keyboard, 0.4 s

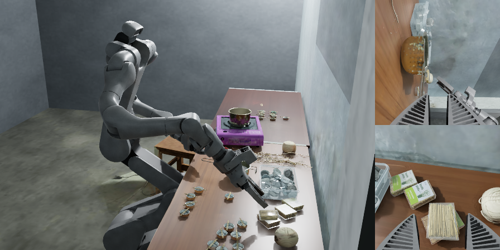R 281 762 1283, 67 75 -1, -1 0 -100, 73. L 90 768 1753, 54 0 -84, 0 -100 0, 26. Base. Camera 866, 0 34 94, 100 0 0

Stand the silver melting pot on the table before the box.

esc
